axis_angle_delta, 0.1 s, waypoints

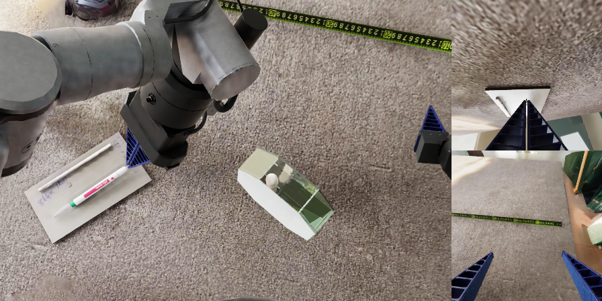R 440 -215 207, 81 13 -58, 17 -99 1, 103. L 318 217 27, -37 33 -87, -67 -74 0, 5. Camera 143 27 860, 26 7 -96, 24 -97 0

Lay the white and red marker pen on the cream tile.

left position: -0.1 0.0 -0.8; rotation: 0.05 0.21 0.98 0.2; gripper: 0.0
